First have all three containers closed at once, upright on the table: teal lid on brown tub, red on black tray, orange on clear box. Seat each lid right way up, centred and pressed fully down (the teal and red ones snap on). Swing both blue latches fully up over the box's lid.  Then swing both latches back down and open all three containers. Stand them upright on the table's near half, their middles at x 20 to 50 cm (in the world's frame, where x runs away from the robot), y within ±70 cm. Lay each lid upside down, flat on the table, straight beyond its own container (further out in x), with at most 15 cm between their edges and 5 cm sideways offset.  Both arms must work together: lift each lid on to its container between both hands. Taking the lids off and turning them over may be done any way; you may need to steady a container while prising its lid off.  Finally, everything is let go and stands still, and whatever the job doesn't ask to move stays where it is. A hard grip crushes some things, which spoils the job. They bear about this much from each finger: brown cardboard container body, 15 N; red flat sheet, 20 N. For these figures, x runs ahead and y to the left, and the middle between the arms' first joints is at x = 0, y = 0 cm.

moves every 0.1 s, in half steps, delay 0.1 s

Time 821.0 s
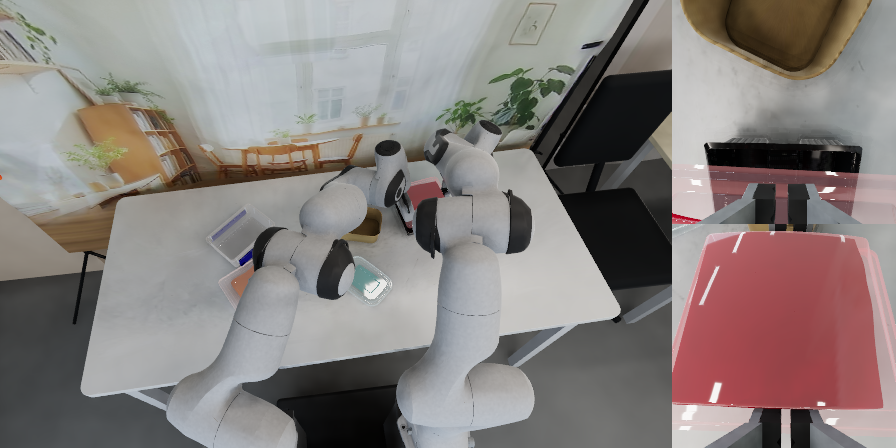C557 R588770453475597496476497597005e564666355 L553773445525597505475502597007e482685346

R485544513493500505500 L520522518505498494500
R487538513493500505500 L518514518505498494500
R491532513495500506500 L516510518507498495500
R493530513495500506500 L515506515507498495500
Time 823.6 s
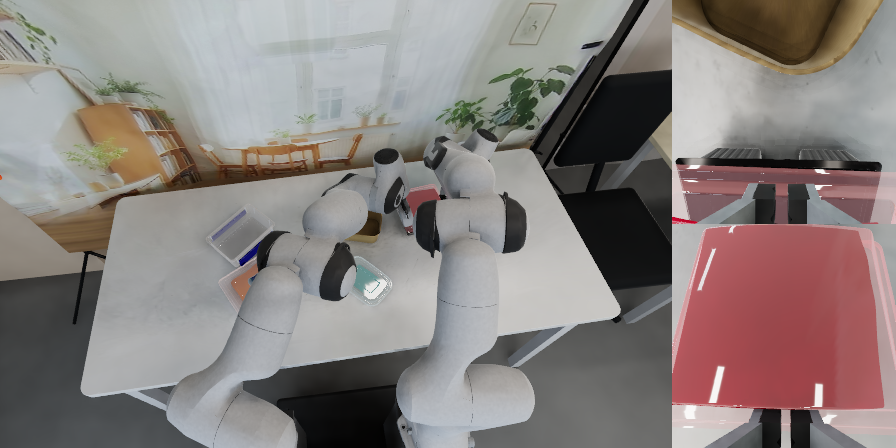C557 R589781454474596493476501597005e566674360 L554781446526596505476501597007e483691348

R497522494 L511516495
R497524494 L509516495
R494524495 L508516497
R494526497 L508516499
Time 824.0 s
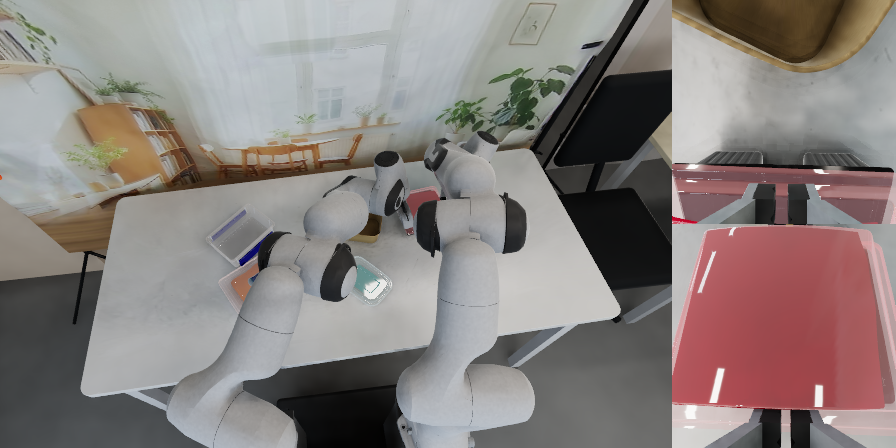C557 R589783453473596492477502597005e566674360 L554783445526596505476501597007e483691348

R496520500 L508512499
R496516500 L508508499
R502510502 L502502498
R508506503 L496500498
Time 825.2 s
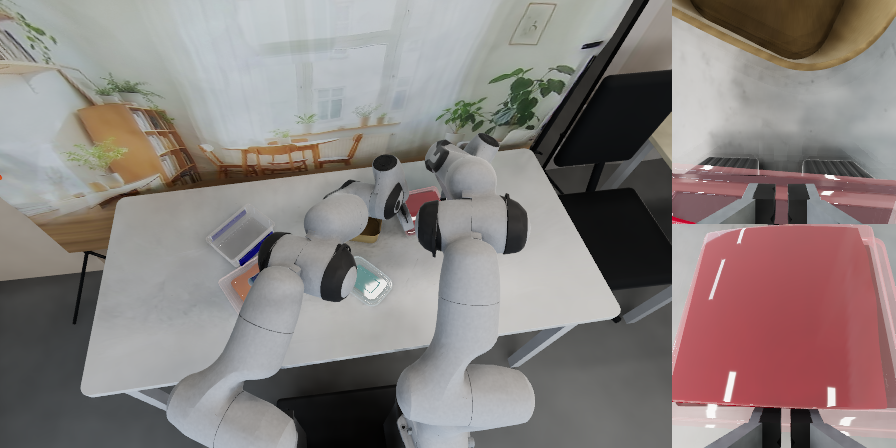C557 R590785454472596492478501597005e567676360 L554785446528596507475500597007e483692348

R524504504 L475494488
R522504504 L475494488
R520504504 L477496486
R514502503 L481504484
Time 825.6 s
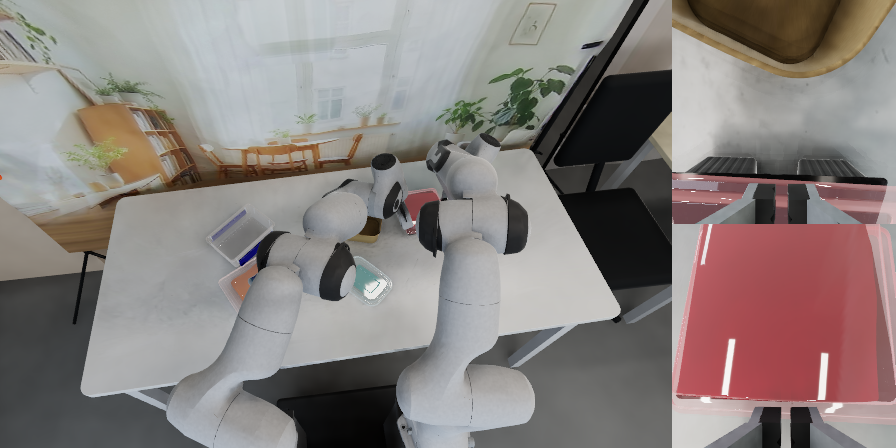C557 R591785454472596493476501597005e568676361 L553784446528596508475499597007e482690348

R508502503 L488510483
L495514485
L501512490
L502508496
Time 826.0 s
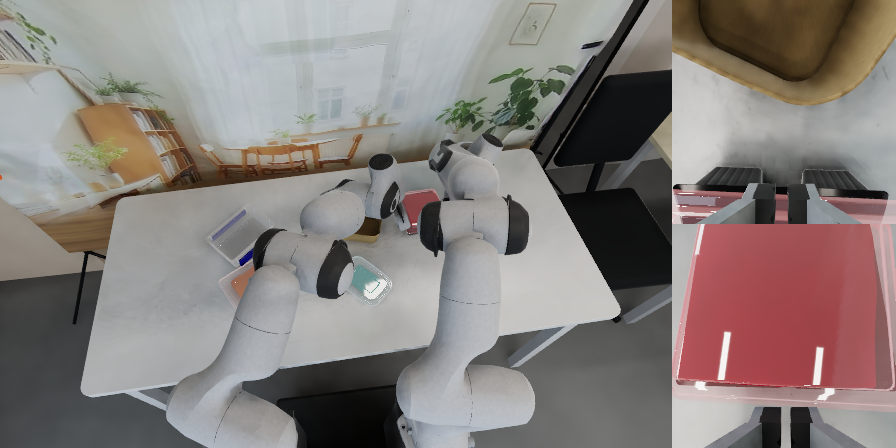C557 R593786454472596493475500597005e568677361 L551784444527596507475500597007e481688348

L502502502
L501500506
L501498506
L501498506
L501498506
L501500506
L501500506
L502502504
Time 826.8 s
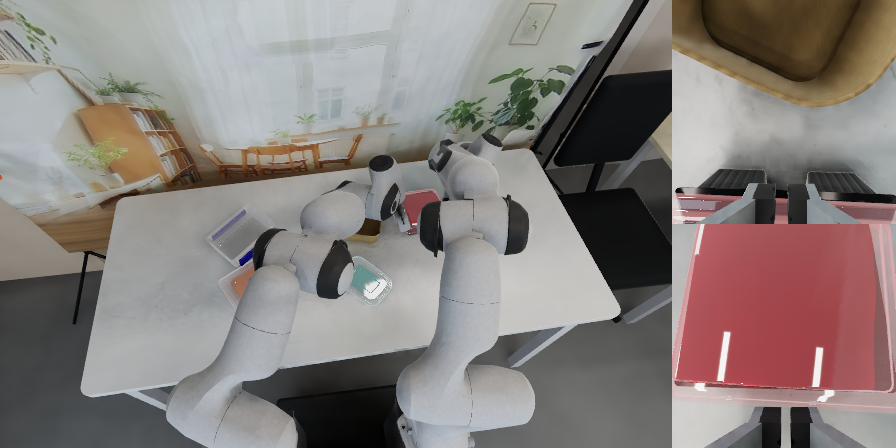C557 R592786454472596493475500597005e568677361 L551784443527596506475500597007e481688347

L502502504
L500504502
L500504502
L500506502
L500506502
R498480498 L500486502
R498462498 L500468502
R496446498500502500500 L506454503500502500500
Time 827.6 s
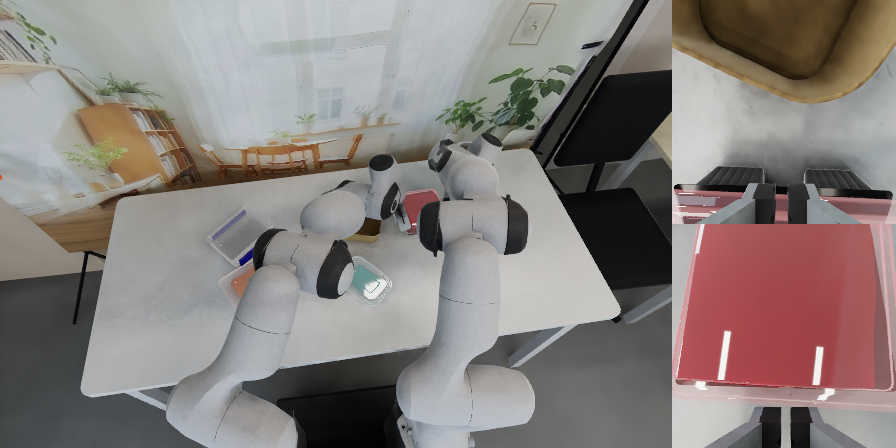C557 R593785454473596493475500597005e568677361 L551784444527596507475500597007e481688347

R492434495 L510446501498504498500
R477446490497506508500 L522458502499506492500
R463464484497510514500 L534472503499508488500
R456486480494510516500 L540490504499508486500
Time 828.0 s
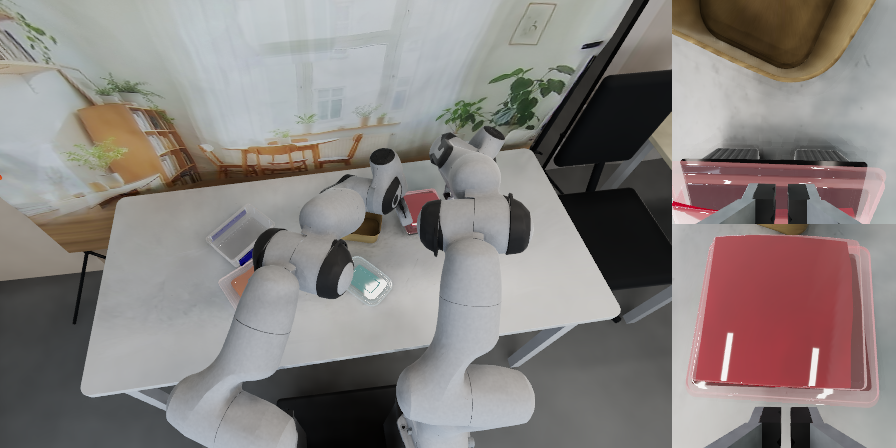C557 R592779455472596493475500597005e568674360 L553778446529595508476499597007e481687347

R452500481496512518500 L541504508500508484500
R461508486498510516500 L531518507499506486500
R473512489501510512500 L522526506497504490500
R482512494501508510500 L514528505497502492500
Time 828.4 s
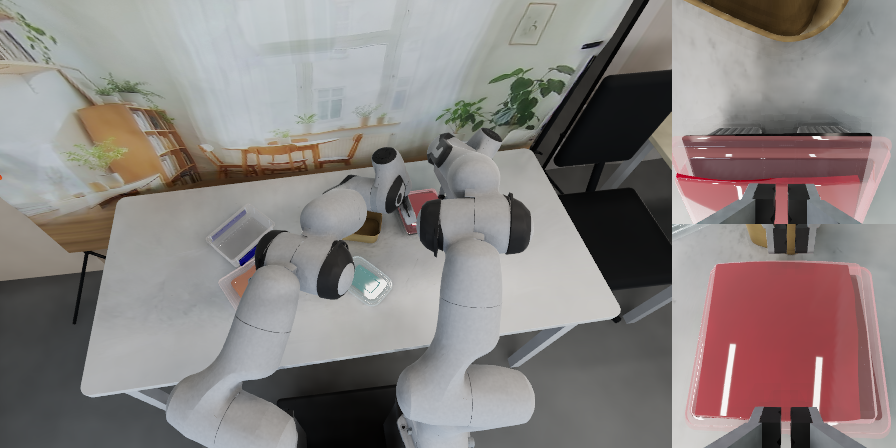C557 R587780453467594491477502597005e567673359 L557778447534594508480499598007e482690348

R490514497501508508500 L512526505499500494500
R492516501503508506500 L510522503499500494500
R494520503503506506500 L510518501499500494500
R493520505503506506500 L510516501499500494500
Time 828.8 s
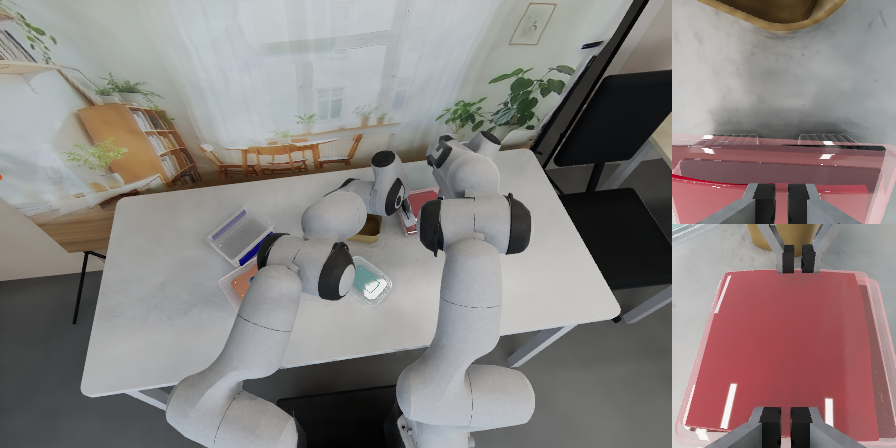C557 R586781452466593490478503597005e567673359 L558782447534594507480500598007e482693349

R493522507506506505500 L510518499499500494500
R495524510506506505500 L508522499
R497520512506506505500 L508524499
R497520512506506505500 L508524497
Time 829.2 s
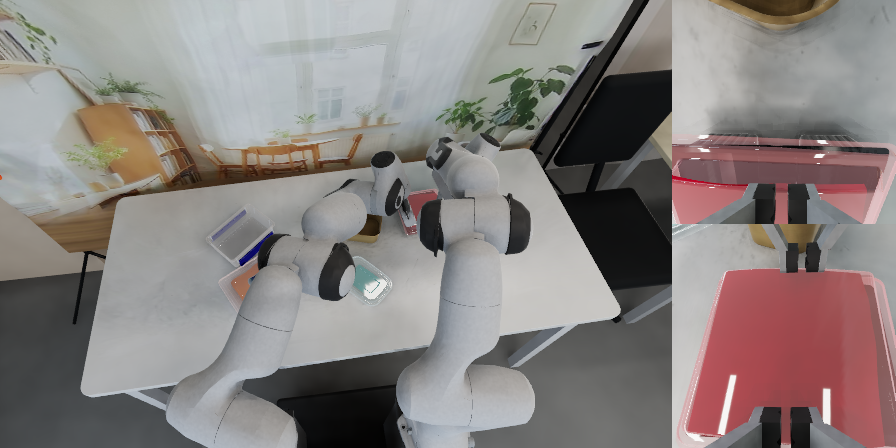C557 R586783451465593489478503597005e567674360 L558782448535593507480500598007e482694349

R495520510506506505500 L508524497
R495520510506506505500 L506524497
R495520510506506505500 L506524497
R495520510506506505500 L507524495
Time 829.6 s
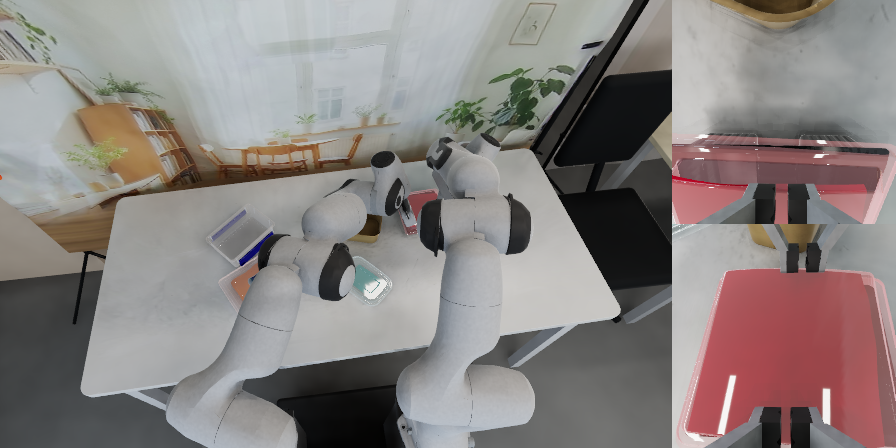C557 R586783451465593489478503598005e568674360 L558782448535593507480500598007e482694349

R495518510506504505500 L507524495
R495518508504504502500 L507524495
R495518508 L507524495
R495518508 L507524495
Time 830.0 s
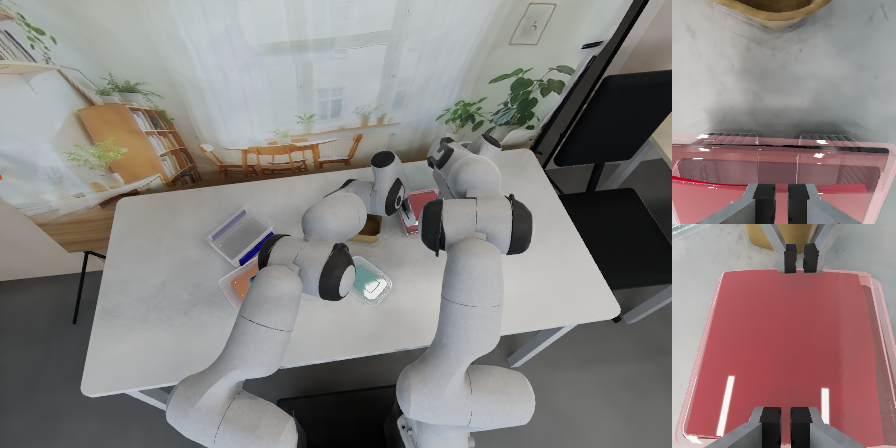C557 R586783451464593490479502598005e568674359 L558782448535593508480500598007e482694349

R495498508 L507496495
R495478508 L507468495
R495458508504504502508 L489446489498502496511
R493438505504504502508 L474428481498502498511
R480434502502506500505 L443436468496502498507
R464436495500508498500 L418452456
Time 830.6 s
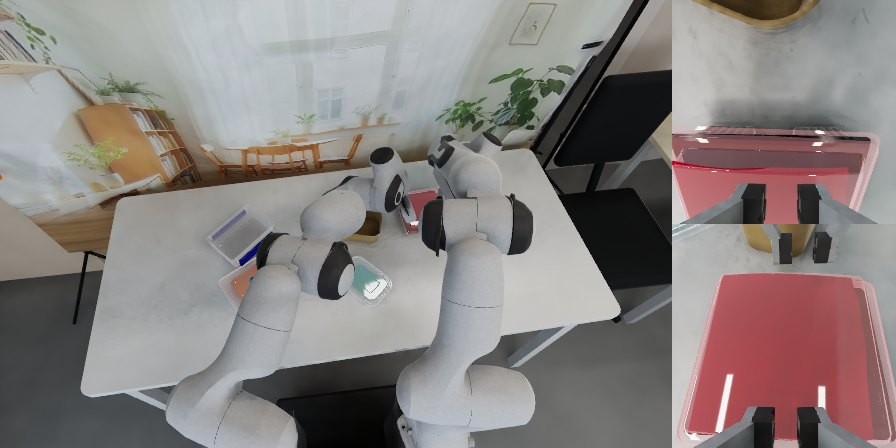C557 R586780453464593492480501598012e568673359 L557778449536593509480498598017e481692349

R451444485498508496500 L401470444494502499500
R458460480498506496500 L423482446
R452468475499506492511 L423486442496500500515
R450476473499510488511 L424486438498500500515
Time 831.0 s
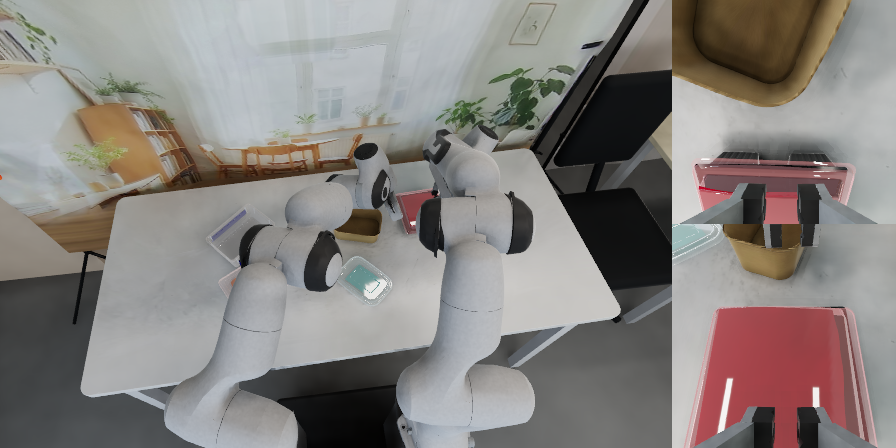C557 R580775453464593493482501598014e566669357 L545774448536593507480500598020e475681348

R442478472499512486506 L416484438498500500509
R454478476499510488500 L433484445
R452476473499510488510 L427482445
R452474473499510486510 L423482444
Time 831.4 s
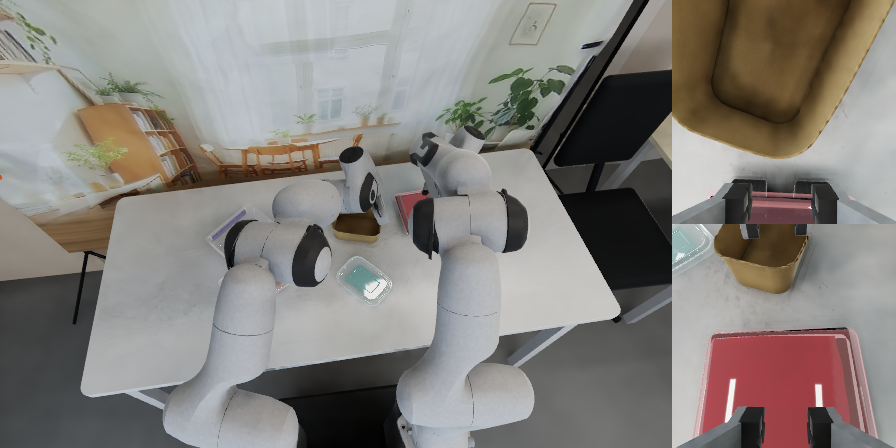C557 R573774452467594493486502599024e562666355 L536774444535593506480501598033e470675347

R447474471500512484507 L411484439
R460476474501510488500 L431484447
R456476474501510488516 L427484445500500500509
R454476474501510486516 L425482445500502500509
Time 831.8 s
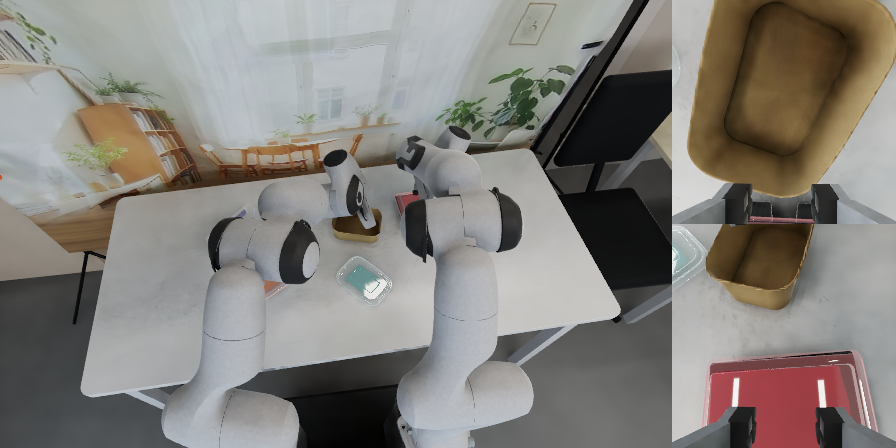C557 R564773450472596494491504599037e557662353 L524774440535593505480502598034e464668344

R449474471502512484509 L415484440500502500507
R460476476501510488500 L433484447
R456476474501510488500 L429484447
R456476474501512488500 L425484447
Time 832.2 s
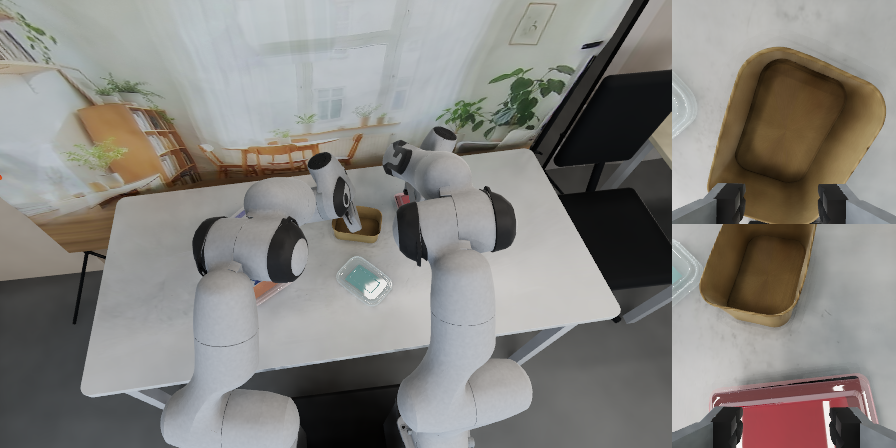C557 R556772448476597494495505600049e553660350 L513773437535594504481502598041e459663342

R450476473501512486500 L415484442
R462478476503510488500 L435486450
R458476476503510488500 L431486447500498500500
R456476476503510486500 L427486447
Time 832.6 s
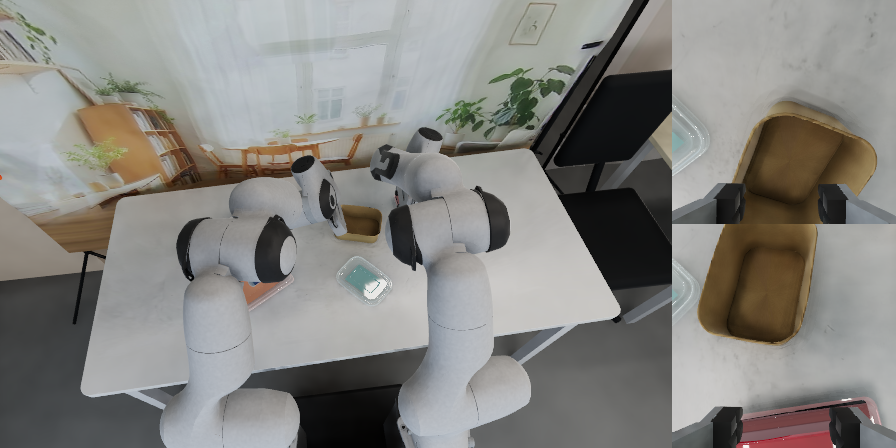C557 R549771447480598495499505600049e549658349 L503773434535594504481503598041e454659340

R448476473503512486500 L417486442
R462476476503510488500 L437486450
R458476476503510488500 L431486449
R458476476503512488500 L429486447
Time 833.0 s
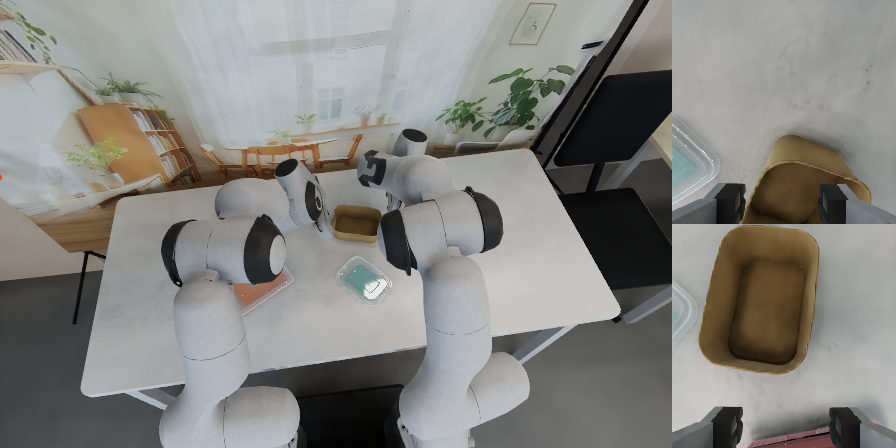C557 R541770445485599496504505600049e545656346 L491772430535594504481503598041e450655336

R450476475503512486500 L419486442500500500500
R462478478505510490500 L437488450
R458478478505510488500 L433488447
R456478478505512488500 L431486445
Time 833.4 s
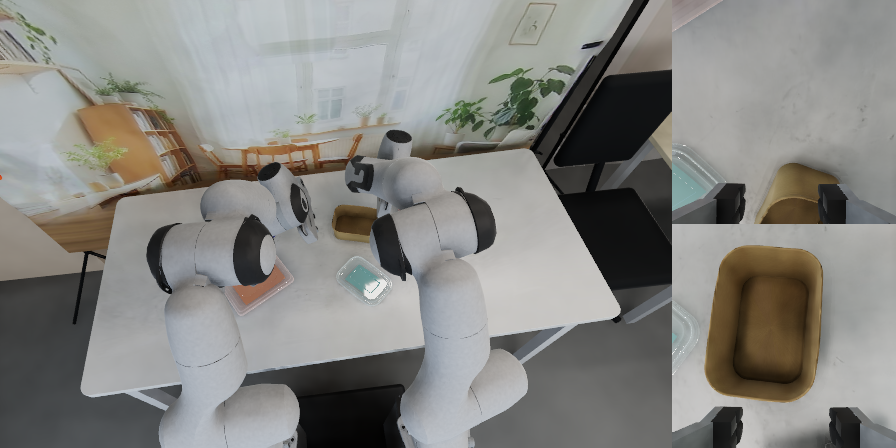C557 R533769443490599496509505600049e541655344 L480772426535594504481503598041e446652333

R454478476505512488500 L427486443
R462478478505510490500 L441486448
R468478479505508490500 L447486449498500502500
R476480482505508492500 L456488452
